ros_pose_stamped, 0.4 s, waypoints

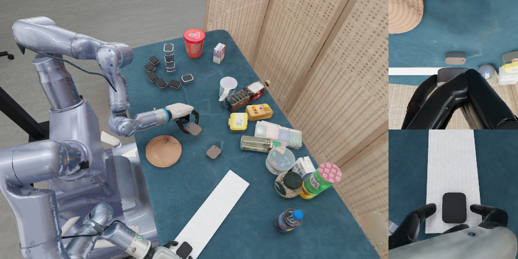R 235 -428 29, 51 30 -81, 50 -86 -1, 52, tips 8 91 124, -2 133 145, -13 80 91, -31 83 85, -46 81 73. L 404 -16 103, 37 -58 -73, 84 54 0, 46, tips 13 93 120, 31 132 139, 33 73 86, 42 80 64, 57 79 56. Camera 252 -503 907, 17 50 -85, 95 -32 0
right_pose: {position: {x: 0.2354, y: -0.4277, z: 0.0286}, orientation: {x: -0.918, y: -0.246, z: -0.298, w: 0.083}}
right_gripper: {position: 0.0520}
right_thumb: {thumb_x: 0.0080, thumb_y: 0.0906, thumb_z: 0.1243}
right_index: {index_x: -0.0024, index_y: 0.1332, index_z: 0.1447}
right_middle: {middle_x: -0.0133, middle_y: 0.0802, middle_z: 0.0914}
right_ring: {ring_x: -0.0309, ring_y: 0.0832, ring_z: 0.0849}
right_little: {little_x: -0.0456, little_y: 0.0815, little_z: 0.0733}
left_pose: {position: {x: 0.4044, y: -0.0158, z: 0.1028}, orientation: {x: 0.448, y: 0.815, z: -0.175, w: 0.323}}
left_gripper: {position: 0.0462}
left_thumb: {thumb_x: 0.0128, thumb_y: 0.0928, thumb_z: 0.1200}
left_index: {index_x: 0.0306, index_y: 0.1319, index_z: 0.1386}
left_middle: {middle_x: 0.0326, middle_y: 0.0726, middle_z: 0.0861}
left_ring: {ring_x: 0.0422, ring_y: 0.0801, ring_z: 0.0643}
left_little: {little_x: 0.0575, little_y: 0.0794, little_z: 0.0564}

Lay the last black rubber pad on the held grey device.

right_pose: {position: {x: 0.2346, y: -0.4286, z: 0.0138}, orientation: {x: -0.919, y: -0.246, z: -0.298, w: 0.083}}
right_gripper: {position: 0.0597}
right_thumb: {thumb_x: 0.0081, thumb_y: 0.0908, thumb_z: 0.1240}
right_index: {index_x: -0.0024, index_y: 0.1329, index_z: 0.1446}
left_pose: {position: {x: 0.4047, y: -0.0160, z: 0.1029}, orientation: {x: 0.449, y: 0.814, z: -0.176, w: 0.323}}
left_gripper: {position: 0.0264}
left_thumb: {thumb_x: 0.0130, thumb_y: 0.0922, thumb_z: 0.1208}
left_index: {index_x: 0.0306, index_y: 0.1314, index_z: 0.1386}
